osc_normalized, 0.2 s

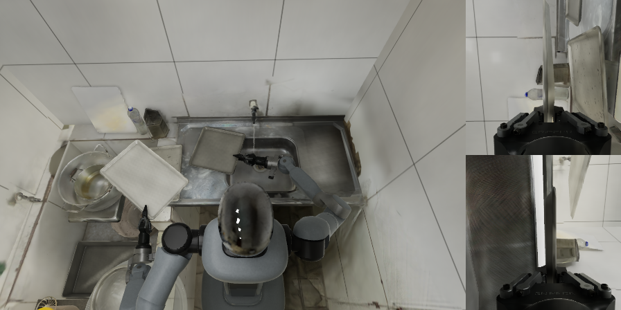R 528 36 24, 24 97 -5, 2 4 100, 13. L 202 451 123, 100 9 0, 0 0 -100, 13. Camera -172 15 1266, 50 2 -87, 0 -100 -2

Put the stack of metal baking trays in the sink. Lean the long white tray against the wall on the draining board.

[-0.044, 0.002, -0.046, -0.024, 0.000, 0.016, 1.00, 0.002, -0.197, -0.002, 0.000, 0.010, -0.162, 1.00]
